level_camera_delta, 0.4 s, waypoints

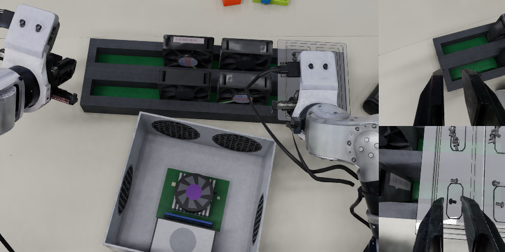R 173 671 285, -1 81 59, 100 0 1, 17. L -172 568 303, 26 69 68, 94 -1 -34, 17. Camera 721, 0 94 34, 100 0 0

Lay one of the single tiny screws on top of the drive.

R501504498500500500499 L500500500500500500501
